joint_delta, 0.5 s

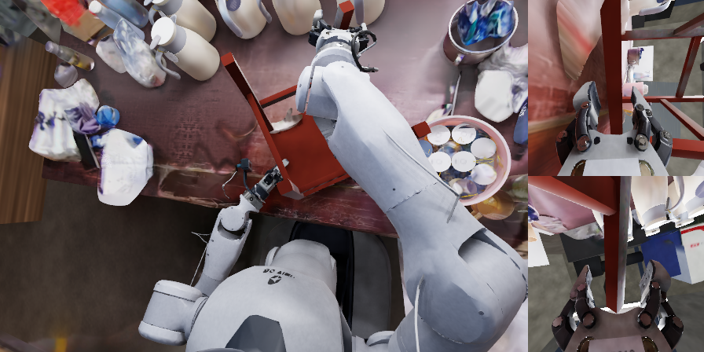R joints 37 -81 -40 -67 -109 -41 -15, 671 -61 360, 79 10 -60, 6 97 24, 88. L joints 118 -77 -80 -118 2 8 -22, 390 113 60, 81 -53 -23, 14 -22 97, 55. Camera 329 -162 954, 1 36 -93, 12 -93 -36

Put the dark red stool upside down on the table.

R541531514431516472516500 L558518473459485483496501
